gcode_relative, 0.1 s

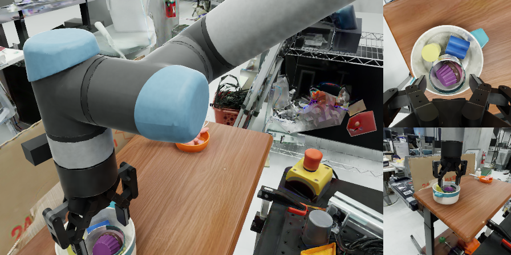R 535 187 86, -1 0 -100, -22 -98 0, 68. Camera 259 419 490, 39 -75 -54, -89 -46 0

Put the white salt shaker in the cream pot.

G91 G1 X1.7 Y-7.2 Z12.9 A0.0 B0.0 C0.0 S67.8
